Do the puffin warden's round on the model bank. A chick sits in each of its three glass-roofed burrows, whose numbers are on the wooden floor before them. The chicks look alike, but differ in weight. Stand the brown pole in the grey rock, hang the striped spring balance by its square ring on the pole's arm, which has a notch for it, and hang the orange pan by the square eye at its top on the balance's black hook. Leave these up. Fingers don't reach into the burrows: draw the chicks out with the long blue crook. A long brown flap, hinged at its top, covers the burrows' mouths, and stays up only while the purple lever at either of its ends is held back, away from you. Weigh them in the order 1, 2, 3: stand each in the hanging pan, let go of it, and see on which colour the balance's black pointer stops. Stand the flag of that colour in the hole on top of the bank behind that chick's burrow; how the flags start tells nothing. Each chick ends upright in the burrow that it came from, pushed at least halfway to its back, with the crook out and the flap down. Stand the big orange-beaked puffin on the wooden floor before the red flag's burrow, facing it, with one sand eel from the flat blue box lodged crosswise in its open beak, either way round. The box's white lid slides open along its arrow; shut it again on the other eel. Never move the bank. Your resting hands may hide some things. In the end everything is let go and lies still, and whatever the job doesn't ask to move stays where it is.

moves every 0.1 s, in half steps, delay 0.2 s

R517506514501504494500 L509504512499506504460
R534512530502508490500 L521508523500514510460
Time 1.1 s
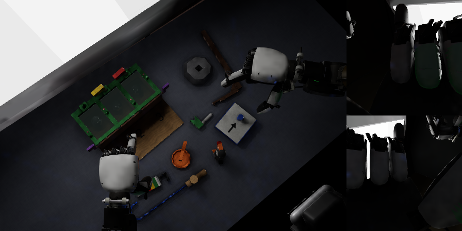C577 R549768324441554439580528447095 L481773282567555550470458586095

R551516545506512485500 L533510536499520512460
R558520552506514483500 L538512541499522512467
R556516552506514483500 L538512541501520513479
R556516552506514483500 L540512542501520513491
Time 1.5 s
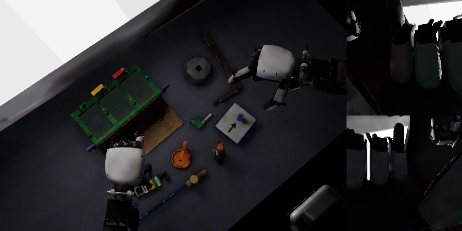C577 R557772329443559443579521443095 L485774287567561543484456588045

R558516550506516481500 L544512543499522512500
R562518553506516481500 L545512547501522515500
R543510538505510487500 L529506533502514509500
R543510538505510487500 L534508532500514508500
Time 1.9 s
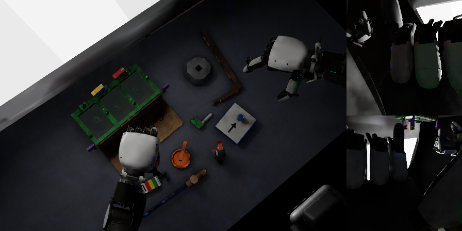C577 R568776337446567450576513436095 L492776295566567533500455589036

R550512542504512484500 L537510535499518514500
R563518549504514481500 L543510545500520516500
R543512536505510487500 L536506533500514508500
R543510536505510487500 L541508536500516510500
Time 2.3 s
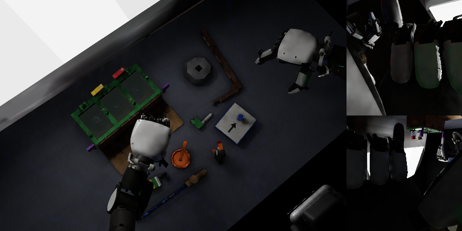C577 R577779344449573454572507431095 L498778301563573526514455588036

R550512540506512485500 L547512544500522518500
R552512543506512483500 L547510546502520517500
R541510534503510486500 L558510550502522517500
R533510526502508490500 L562514551502522519500
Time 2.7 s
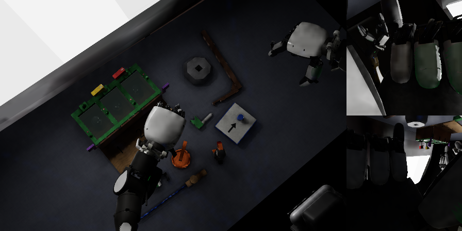C577 R586781350454579460567502426095 L505779308558579519529457586036

R526508520502506492500 L557512548502520517500
R513504513503504495500 L564514545500520516500
R505502507 L563516547501522521500
L559514546502520519500
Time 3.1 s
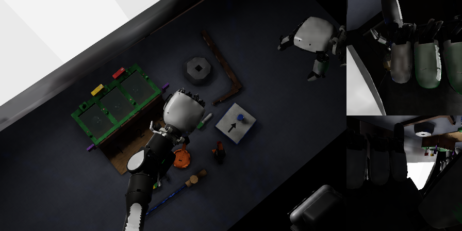C577 R591783354457582462565499424095 L514782316550586512545462580036

L565512548504520517500
L567514550503520521500
L562514543502518519500
L565514548504520519500
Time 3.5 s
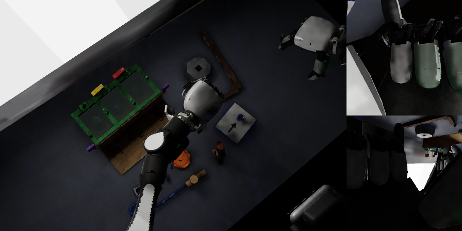C577 R591783354457582463564499423095 L524785325539592508560469573036

L564516552505522522500
L557514548504520519500
L555512545502518517500
L547512544504516517500
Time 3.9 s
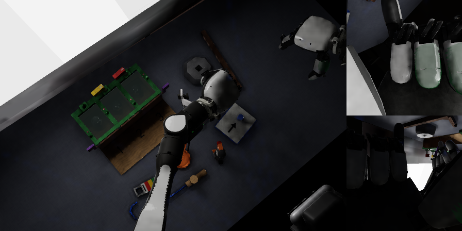C577 R591783354457582463564499423095 L533788333526596505573477565036

L540512540505514515500
L533508528502510511500
L526508522500508508500
L520506521500508508500
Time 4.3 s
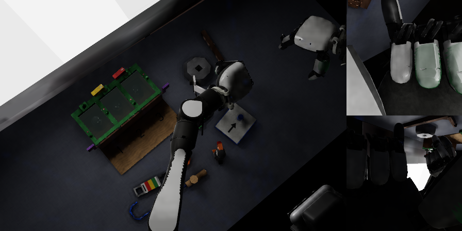C577 R591783354457582463564499423095 L539791340516599505580484558036

L516506520500508508500
L513504515501506506500
L514504511501504506500
L512504511501504506500
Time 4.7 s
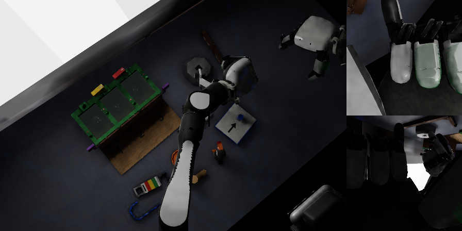C577 R591783354457582463564499423095 L541792344511599505583488554036

L510504510501504506500
L509504512501504504500
L510504510501504504500
L507502506
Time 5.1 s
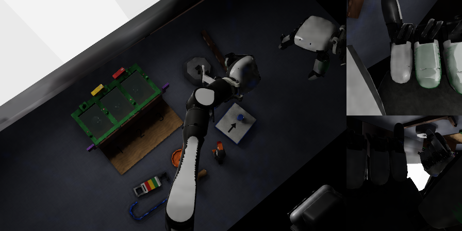C577 R591783354457582463564499423095 L542792346508600505584491553036

L505500503
hold
hold
hold
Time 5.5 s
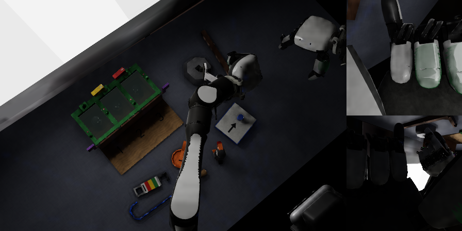C577 R591783354457582463564499423095 L543793347507600505585491552036

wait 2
L504512501
L507522504
L510522502
L512524501
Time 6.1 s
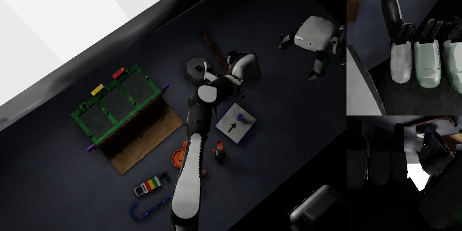C577 R591783354457582463564499423095 L543793348506600506585492552036

L512520503
L510520502
L510518502
L510518502
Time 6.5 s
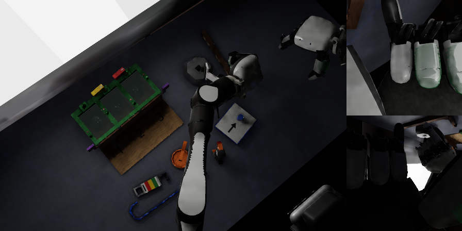C577 R591783354457582463564499423095 L545797348506600506585492552036

L510518502
L510516502
L506512499
L504506499
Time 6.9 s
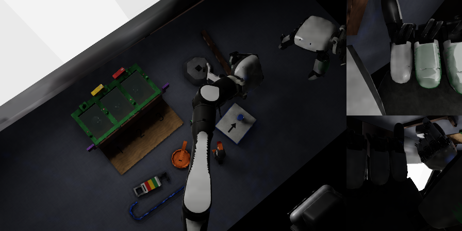C577 R591783354457582463564499423095 L546799349506600506585492552036

L502504498
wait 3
L500508500
L500510500
L502512498
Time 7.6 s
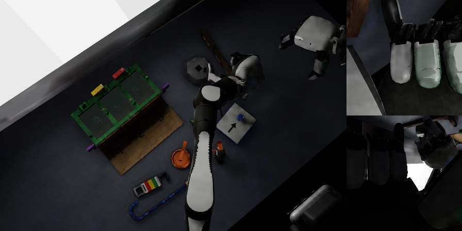C577 R591783354457582463564499423095 L546800349506600506585492551036

L502512498
L500500500
L500500500
hold
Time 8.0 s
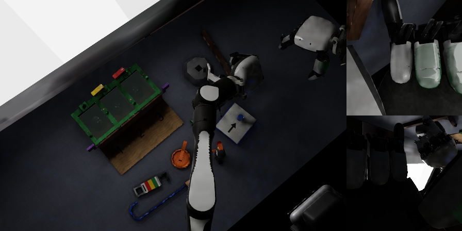C577 R591783354457582463564499423095 L546801349507600506585491551036

hold
L500504500500500500480
L500510500500500500480
L500512500500500500482
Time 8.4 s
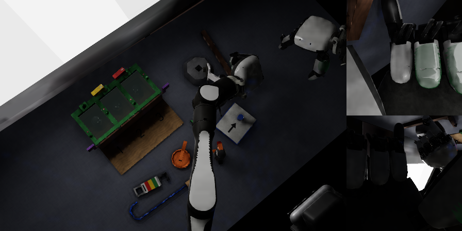C577 R591783354457582463564499423095 L546801349507600506585491551031

L500510498500500500491
L505508497500500500485
L505508497500500500487
L503506497500500500490
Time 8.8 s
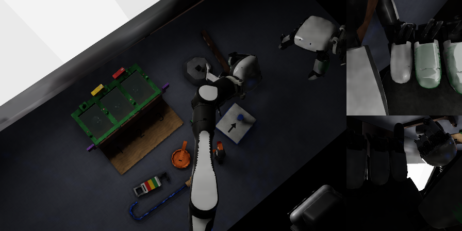C577 R591783354457582463564499423095 L545802350506600506585491551013

L503506497498500500490
L503506497498500500490
L505506497
L505506497
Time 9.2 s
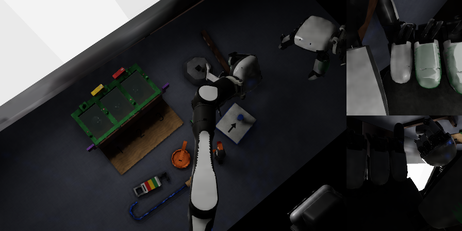C577 R591783354457582463564499423095 L545802350507600507585491551013

L505506497
L505506497
L507504495
L505504497
L503504497
L503504497
